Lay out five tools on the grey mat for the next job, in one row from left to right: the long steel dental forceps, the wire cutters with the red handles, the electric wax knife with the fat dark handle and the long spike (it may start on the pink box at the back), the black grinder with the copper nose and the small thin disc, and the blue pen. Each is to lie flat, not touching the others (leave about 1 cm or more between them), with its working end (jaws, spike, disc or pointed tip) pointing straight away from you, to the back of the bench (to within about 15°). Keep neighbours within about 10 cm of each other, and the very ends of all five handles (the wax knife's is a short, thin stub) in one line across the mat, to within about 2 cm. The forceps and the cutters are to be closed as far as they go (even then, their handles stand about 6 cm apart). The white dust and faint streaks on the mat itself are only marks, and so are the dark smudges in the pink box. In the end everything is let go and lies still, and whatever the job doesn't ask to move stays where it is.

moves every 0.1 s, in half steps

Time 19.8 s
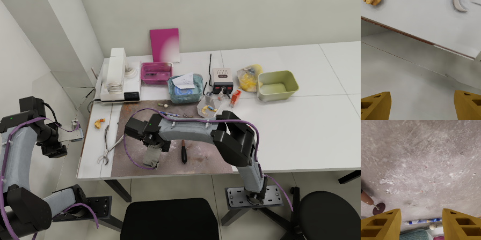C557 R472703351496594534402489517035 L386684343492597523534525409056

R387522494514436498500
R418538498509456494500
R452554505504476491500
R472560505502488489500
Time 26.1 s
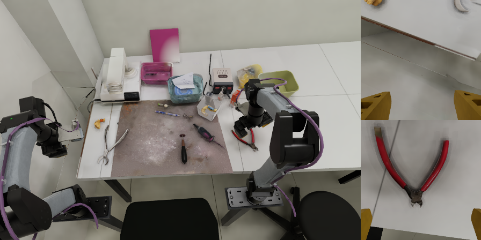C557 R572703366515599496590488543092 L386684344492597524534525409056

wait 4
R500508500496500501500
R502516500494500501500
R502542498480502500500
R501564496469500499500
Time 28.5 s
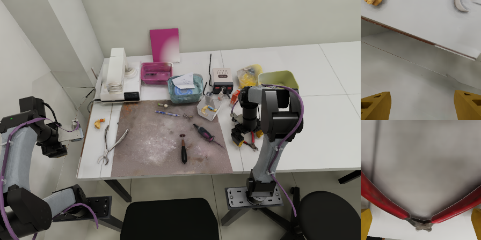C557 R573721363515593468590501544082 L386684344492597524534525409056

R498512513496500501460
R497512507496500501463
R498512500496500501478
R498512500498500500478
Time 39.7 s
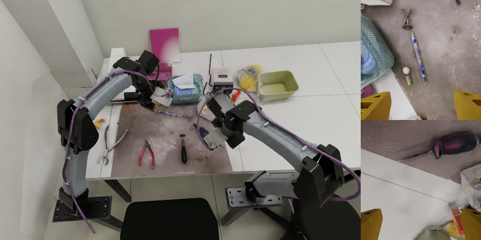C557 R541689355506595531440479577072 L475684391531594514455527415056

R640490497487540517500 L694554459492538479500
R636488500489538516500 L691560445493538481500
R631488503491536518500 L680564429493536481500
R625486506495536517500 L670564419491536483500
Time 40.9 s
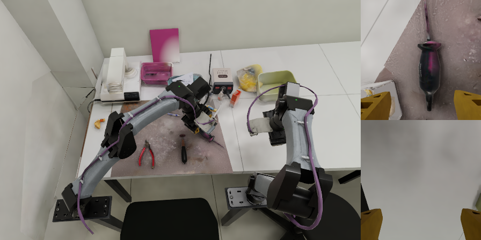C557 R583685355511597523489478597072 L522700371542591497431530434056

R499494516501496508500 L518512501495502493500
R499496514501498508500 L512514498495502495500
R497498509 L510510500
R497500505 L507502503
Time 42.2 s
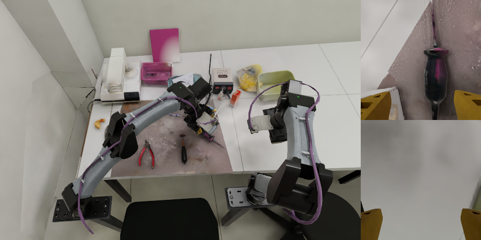C557 R583684357507597524489477597072 L524702372546589495432531433056

L490564500492496512500
L489582498490498514500
L489590496489498516500
L491570497492498512500
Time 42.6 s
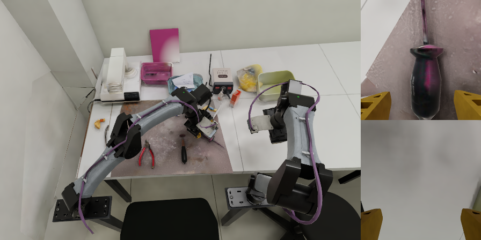C557 R583684357507597524489477597072 L524714371540591491431523431056

L494546501495498507500
L499522504
L499520504500500502500
L498520502
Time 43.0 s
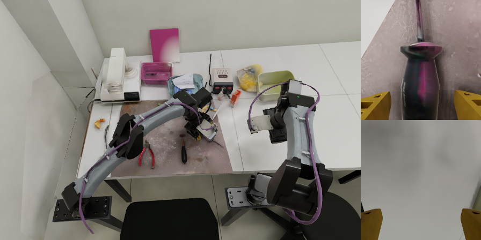C557 R583684357507597524489477597072 L524718371539592490431522431056

L496522501
L496514501
L496506501
L496506501
L496506501
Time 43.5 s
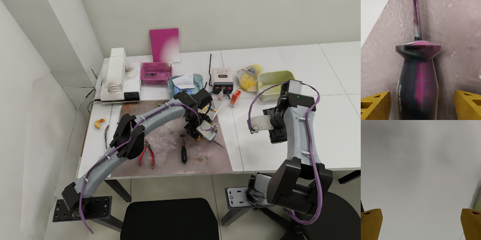C557 R583684357507597524489477597072 L523720371538592490431521430056

L496506501501500504460
L496506501501500504460
L496504501501500504477
L494504499499500504478
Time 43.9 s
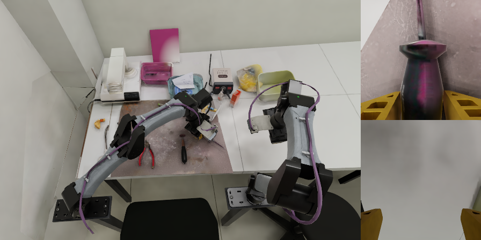C557 R583684357507597524489477597072 L524720372539592490431521431035

L494504499499500504478
L494504499499500504478
L491496497501500504490
L491488497
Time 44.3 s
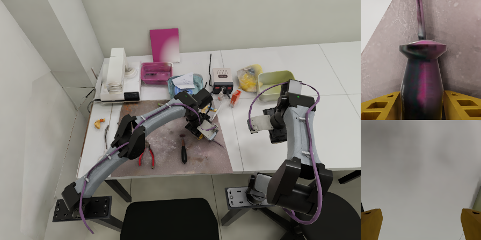C557 R583684357507597524489477597072 L524720372539592490431522431035

L491458497504500497490
L491430497507500495490
L491402497509494492490
L494374503512490488490
L493370507506462491490
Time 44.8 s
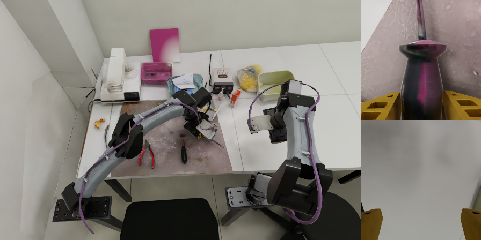C557 R583684357507597524489477597072 L523718371538592491432521430035

L489382506500438498490
L473412495489404508490
L458440483482378515490
L446454469480362516490
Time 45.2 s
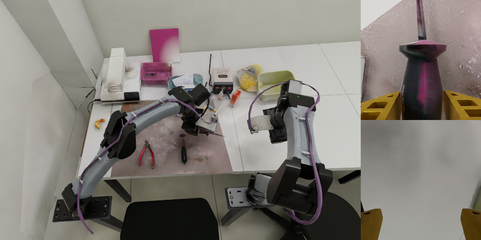C557 R583684357507597524489477597072 L517710372533594500462513408035

L449448464488354512490
L446438469499348504490
L445432477510344498490
L438432483519342491490
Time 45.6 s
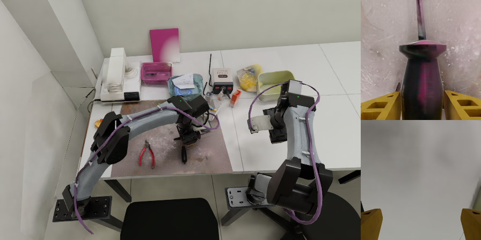C557 R583684357507597524489477597072 L505710362512599509538504408035

L437436487526342485490
L433440488533344480490
L431442488540344475490
L430446486544360474490
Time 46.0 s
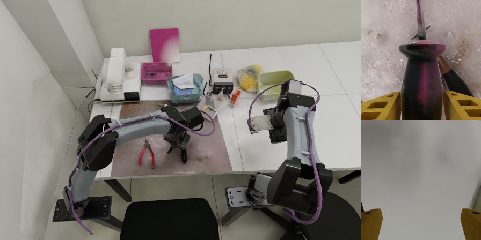C557 R583684357507597524489477597072 L491709356497597523590513457035

L432448486546376471490
L448470491539410481490
L460492495530438488490
L483520505520464498490
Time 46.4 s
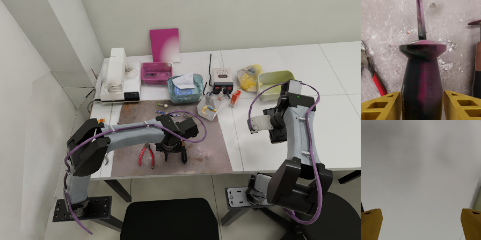C557 R583684357507597524489477597072 L483709352487595530599514498035

L491540506514480508490
L497544509510490510490
L499546508506496513490
L506520509509498506490
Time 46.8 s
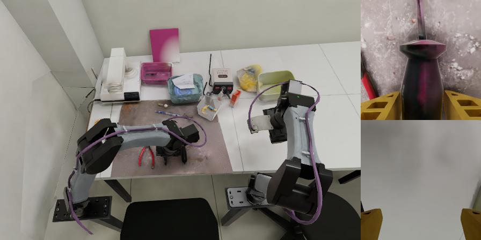C557 R583684357507597524489477597072 L480719351479594528598520506035

L511500514512500500490
L510492512512500498490
L510492510512500498490
L510492510512502498490
L510492510510502498490
L510492510510502498490
L508492511510502498490
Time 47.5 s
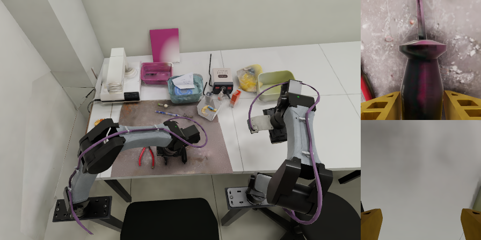C557 R583684357507597524489477597072 L481720352478593529598521507035

L508492509510502498490
L505490507508500499490
L503492504
L501492504
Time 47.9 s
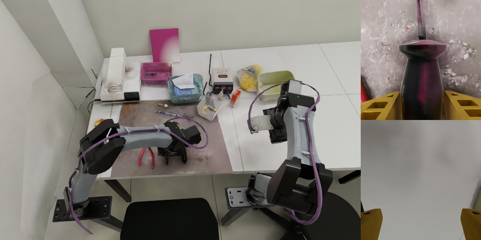C557 R583684357507597524489477597072 L482719352479592532598520507035

L500494502
L500494500
L500494500
L500496500
L500496500
L500496500
L500496500
L500496500
L500496500
L500496500
L500496500
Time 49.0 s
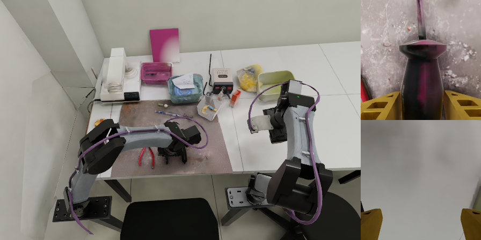C557 R583684357507597524489477597072 L482719353478592533598520507035

L500496500500500500516
L500496500500500500516
L500496500500500500513
hold
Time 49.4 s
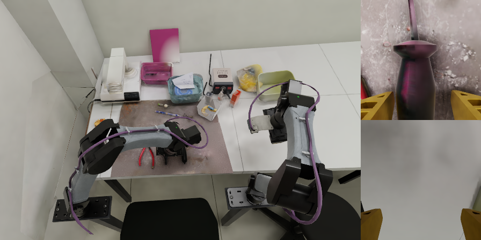C557 R583684357507597524489477597072 L482719353478592533598520507050

hold
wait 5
L500490498500500498500
L500484498
L500458498504500491500
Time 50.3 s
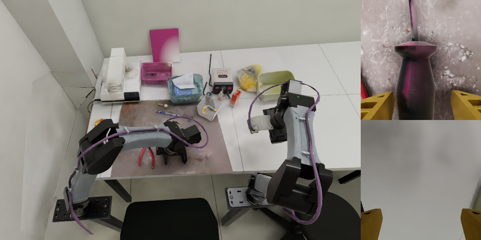C557 R583684357507597524489477597072 L482718353480592533598519507050

L498436498507500484500
L498420498509502480500
L493422495509502482500
L483458495502508489500
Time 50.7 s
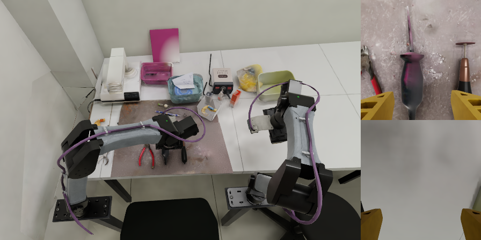C557 R583684357507597524489477597072 L485702354493591540600504508050

L473490497497516496500
L434518504490526502515
L405526513486534500515
L374524523483536497522
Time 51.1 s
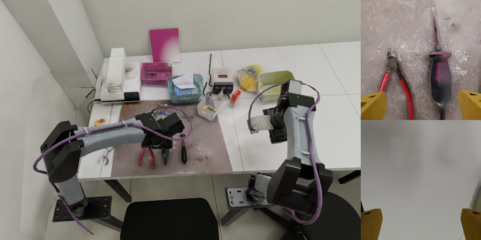C557 R583684357507597524489477597072 L470701355493592537600507501068

L366518526482542493515
L366520524482546491522
L368524522482550491515
L370528521484548491507
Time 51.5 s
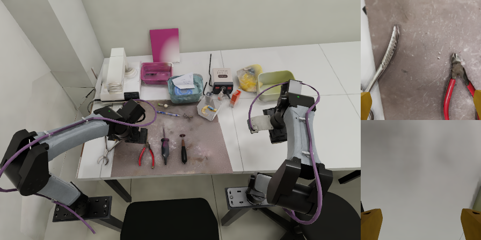C557 R583684357507597524489477597072 L442701360497595530599506491093

L372528523484548491500
L394524521488538490500
L416522521492528489500
L459522509494524491500
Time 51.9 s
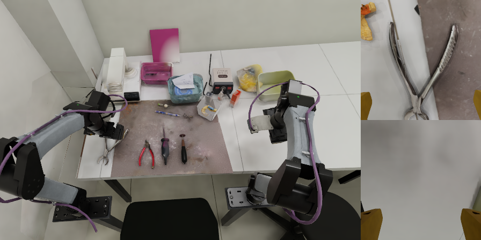C557 R583684357507597524489477597072 L419702364498597525599506484093

L488520502496520491500
L510520498498516490500
L514520498498512488500
L516520497498510488500
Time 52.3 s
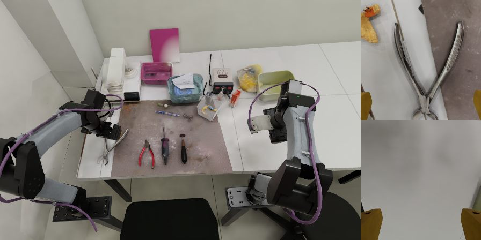C557 R583684357507597524489477597072 L418702365500597524598505480093

L514520498498508488500
L514520498498508490500
L514520498498508490500
L512516500501506492500
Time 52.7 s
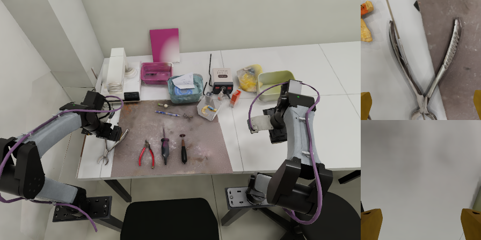C557 R583684357507597524489477597072 L419703364502597523597503478093

L509510504501504494500
L505506505
L503502504
hold
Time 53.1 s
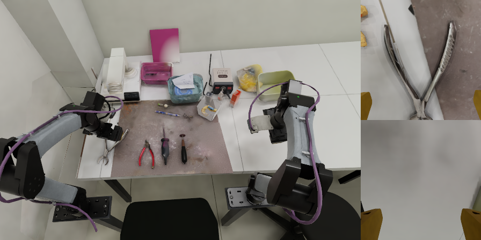C557 R583684357507597524489477597072 L420704364505597524597501476093

L500504498
L500504498
L500504498
L500504498
L498504498
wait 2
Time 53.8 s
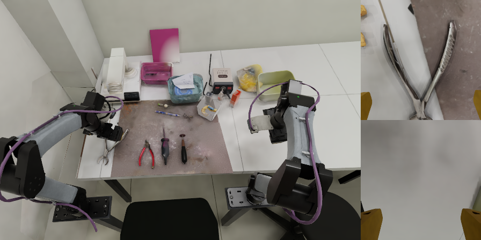C557 R583684357507597524489477597072 L420704364505597524597500476093

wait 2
L498508498496502503500
L498516498494506503500
L497544496483506505500
L497566496475506507500
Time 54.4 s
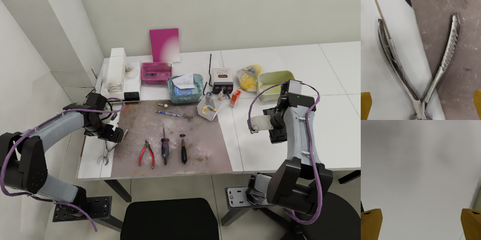C557 R583684357507597524489477597072 L419709363504599517597501475093

L498574498471504507500
L499566506475502507500
L501542516485502505500
L503526526492502503500
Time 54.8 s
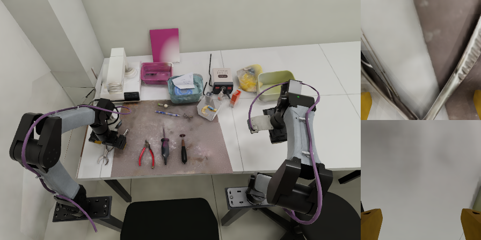C557 R583684357507597524489477597072 L419722360500600499596500474093

L503512526496502501500
L501516518
L500516512
L500516512
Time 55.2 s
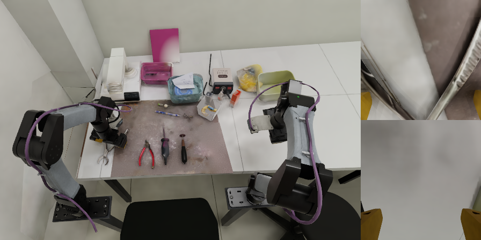C557 R583684357507597524489477597072 L419722362500600497596499473093

L500516512
L500516512
L500516512498498502460
L500516512498498502460
L497516507498498502460
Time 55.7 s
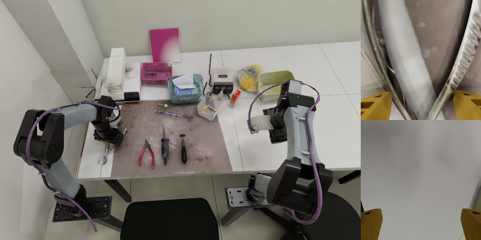C557 R583684357507597524489477597072 L420722363501600498596499473053

L496516503497498505475
L496516501497498505478
L496516501497498505478
L496516501496498503478
L496508501500498502490
L496500501504498501490
L496470503516498499490
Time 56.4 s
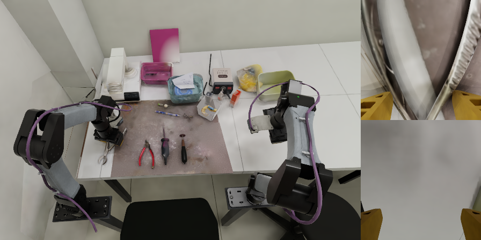C557 R583684357507597524489477597072 L420722363501600498596499473052

L496438503528498497490
L498408502537504493490
L502384510543508492490
L516400520534534496490
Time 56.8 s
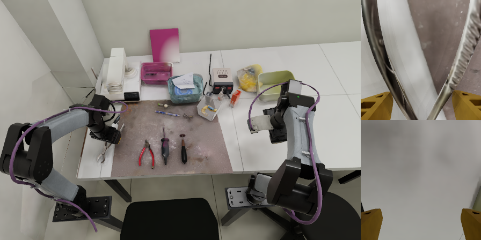C557 R583684357507597524489477597072 L420713363504599512596499472052

L528428519518560501490
L550460532504594511490
L575464554497622515490
L594468573497642517490
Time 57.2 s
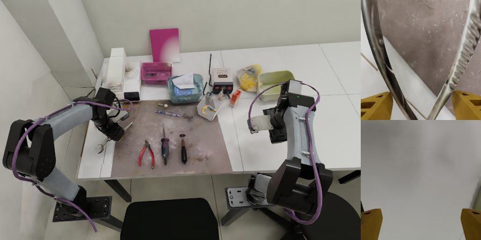C557 R583684357507597524489477597072 L425708368505599514580504440052

L599468574497650517490
L599468568499654518490
L601468563502654520490
L594470558505640517490
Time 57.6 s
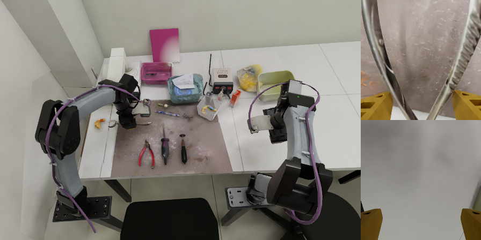C557 R583684357507597524489477597072 L445708385506599511510510401052

L587472556507624515490
L560494538502588514490
L539516524496560513490
L513538504488534514490
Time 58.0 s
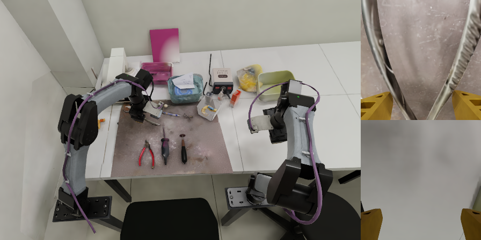C557 R583684357507597524489477597072 L456711393507599510469512406052

L501546496484520515490
L497532492488512512490
L499512494492508510490
L501492496495506505490
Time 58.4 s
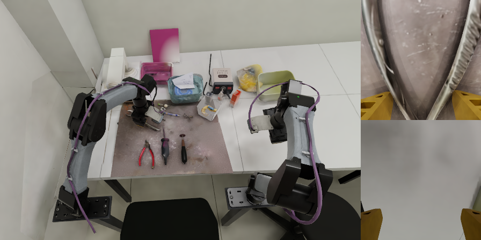C557 R583684357507597524489477597072 L455721393502600502462503407052

L501494496497506505490
L501492496497504505490
L501492496497504505490
L501492496497504505490
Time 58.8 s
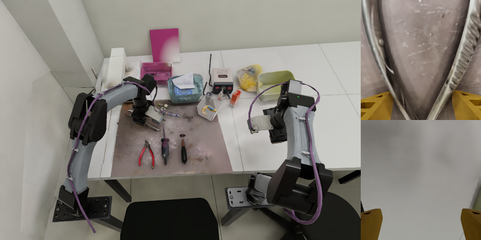C557 R583684357507597524489477597072 L456721393502600502462503407052

L501492496497504505490
L501492496499504504490
L501492496
L499492496
